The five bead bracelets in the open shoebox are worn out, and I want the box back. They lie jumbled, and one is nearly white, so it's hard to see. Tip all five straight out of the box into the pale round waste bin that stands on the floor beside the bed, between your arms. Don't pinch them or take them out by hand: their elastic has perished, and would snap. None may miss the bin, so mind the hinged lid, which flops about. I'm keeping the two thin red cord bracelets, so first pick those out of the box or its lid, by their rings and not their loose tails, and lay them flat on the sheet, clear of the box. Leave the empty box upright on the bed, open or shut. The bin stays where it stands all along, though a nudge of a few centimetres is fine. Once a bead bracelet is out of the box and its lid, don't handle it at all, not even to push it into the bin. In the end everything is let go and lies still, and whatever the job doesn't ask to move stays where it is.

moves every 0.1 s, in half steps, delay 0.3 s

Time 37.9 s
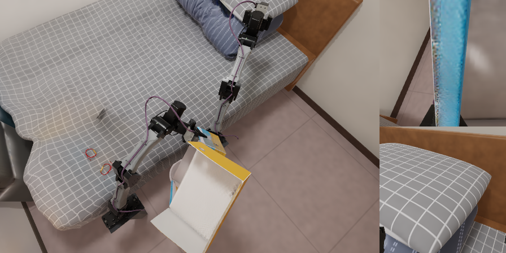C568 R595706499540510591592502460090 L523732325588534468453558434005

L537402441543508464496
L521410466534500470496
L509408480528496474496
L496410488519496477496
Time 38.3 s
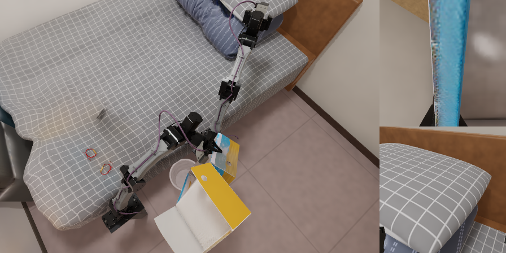C568 R595706499540510591592502460090 L537726307585530457453579462005

L488410489513498478496
L485422490506500482496
L485424487503502482496
L484422484501502481496
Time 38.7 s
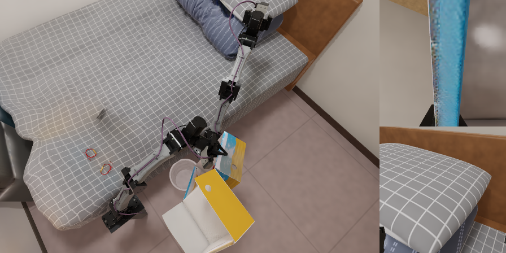C568 R595706499540510591592502460090 L541725305587532462457586472005

L484422484500502483496
L484424484500502483496
L484430484499502484496
L486444485499504487496
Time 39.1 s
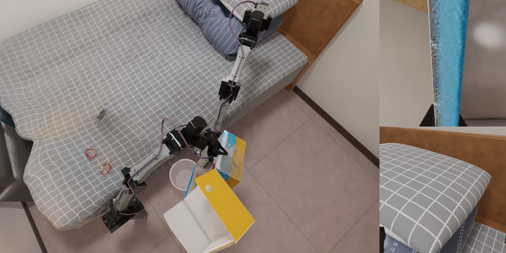C568 R595706499540510591592502460090 L542724306588532464458587474005

L490468490499504492496
L497494498
L504514505
L507522507
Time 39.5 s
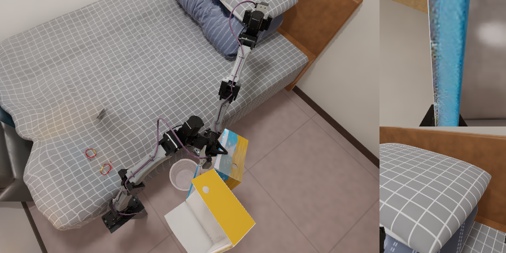C568 R595706499540510591592502460090 L540715304589526463464590474005

L507522507498498506496
L507522507498498506496
L505522506498498506496
L504522508
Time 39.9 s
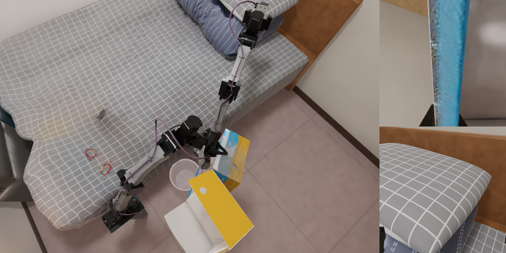C568 R595706499540510591592502460090 L539712303589523462466590475005

L506520509
L507520507
L505516506
L505510506
L502502504
L500496500
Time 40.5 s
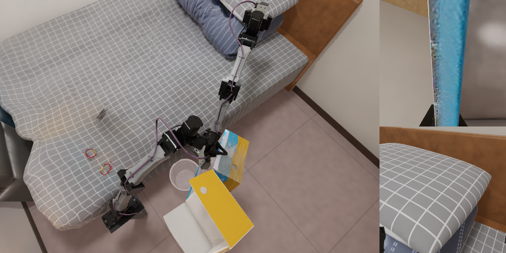C568 R595706499540510591592502460090 L539714303589525462464589473005

L498492499
L498492499
L498492499
L498492499
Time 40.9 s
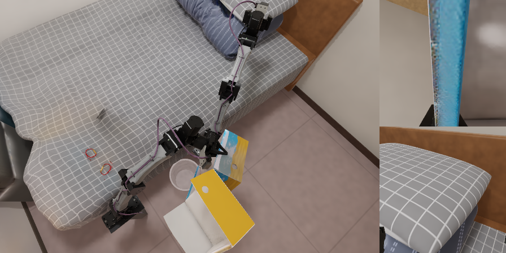C568 R595706499540510591592502460090 L540716304589526462463589473005

L498492499
L498492499
L500496497
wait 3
L493498527493492495496
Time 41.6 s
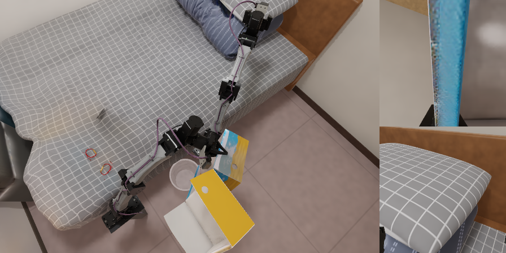C568 R595706499540510591592502460090 L540715304589525462463589474005

L487496552486486492496
L469488578479478485496
L450464595477472477496
L430442588480472469496
L425424572487474464496
L428422547492480463496
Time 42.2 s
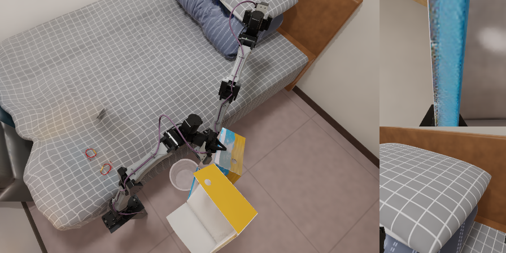C568 R595706499540510591592502460090 L539723312591524468464586463005

L431428532493484465496
L438440522495486469496
L437446519495486472496
L436450518497484473496
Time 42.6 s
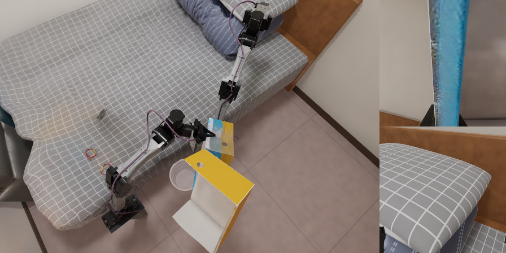C568 R595706499540510591592502460090 L529721326598511482481585451005

L434452517499482474496
L432454513500482476496
L431454510501480474496
L433454509501480474496
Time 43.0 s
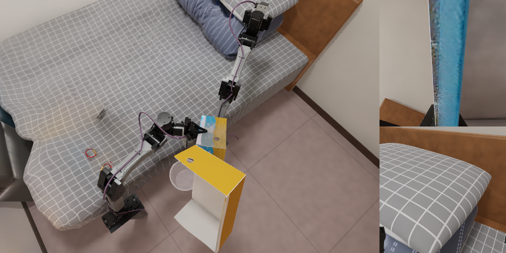C568 R595706499540510591592502460090 L520719330599501488493584447005

L434456507501478474496
L434456507503478475496
L434456507503476475496
L434456507504474473496
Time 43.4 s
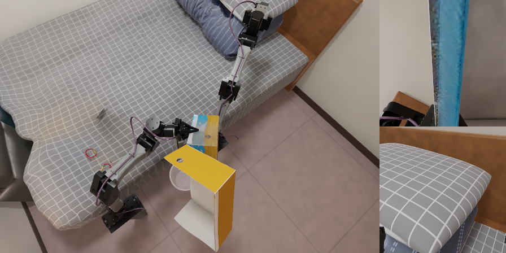C568 R595706499540510591592502460090 L511718331600493494503584447005

L434458507502472472496
L435460508502472472496
L435460508502470472496
L435458508504470471496
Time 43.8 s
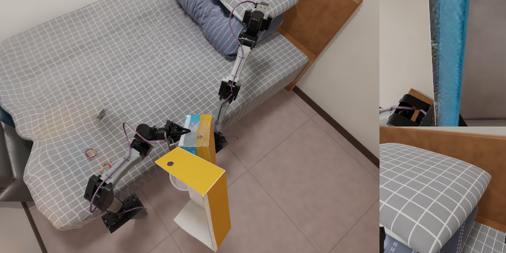C568 R595706499540510591592502460090 L503717329599485499512585449005

L434458507504468471496
L435458505502468470496
L435460505502468470496
L437458507503468468496
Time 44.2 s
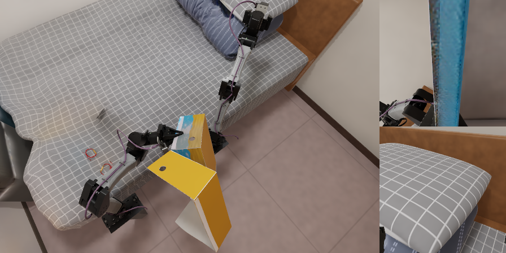C568 R595706499540510591592502460090 L495717327598478504521585452005

L435460508503466468496
L434460507503466468496
L434460507501466467496
L432458506503466465496
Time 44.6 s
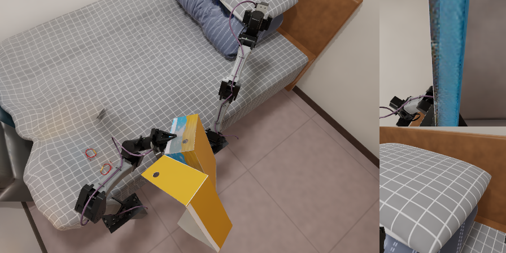C568 R595706499540510591592502460090 L488716324595471509530585456005

L432458506503464465496
L432460506503464465496
L431462505503464465496
L431462505501464464496
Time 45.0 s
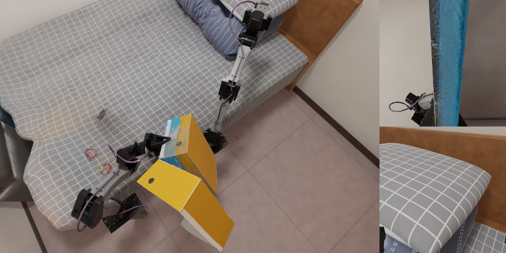C568 R595706499540510591592502460090 L482715320592464514539584461005

L429464506501462464496
L429464506501462461496
L428464505502462462496
L426466504502460462496
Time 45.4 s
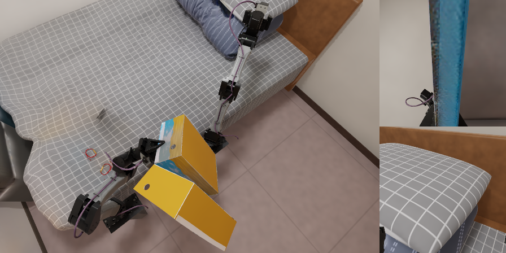C568 R595706499540510591592502460090 L477715317588457520547582467005

L423466502503460461496
L424466500503458461496
L426470501502458462496
L437470509501464467496
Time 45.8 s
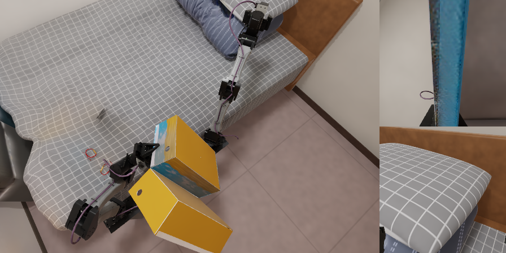C568 R595706499540510591592502460090 L471714314583450526556578472005

L448472517498470472496
L459476523497476476496
L467484523497480480496
L472488522494482484496
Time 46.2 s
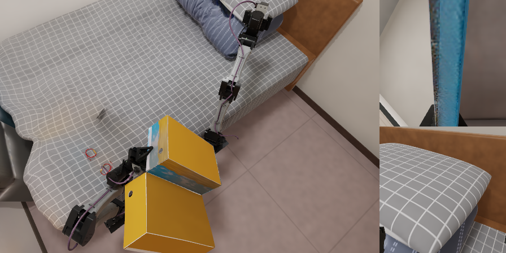C568 R595706499540510591592502460090 L465713311575443532565574480005

L474492523493482485496
L478496524492484487496
L481498521494486488496
L484498516494488491496
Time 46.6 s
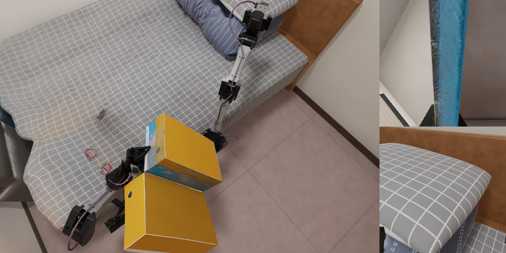C568 R595706499540510591592502460090 L463711311572439533568572484005

L489498512495492494496
L494500508497496498496
hold
hold
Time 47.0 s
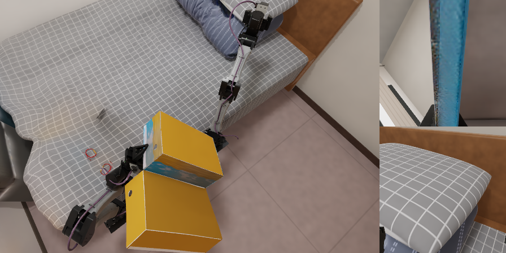C568 R595706499540510591592502460090 L461710314567437539572568486005

hold
hold
hold
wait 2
L502500497
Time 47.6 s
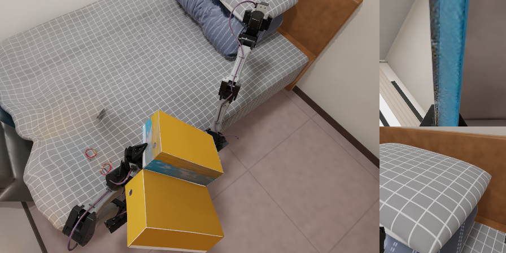C568 R595706499540510591592502460090 L460710314566436541573567487005

L502498497
L502498497
L518496506501508506496
L532494513499516512496
L565494536494530523496
L591492555490540532496
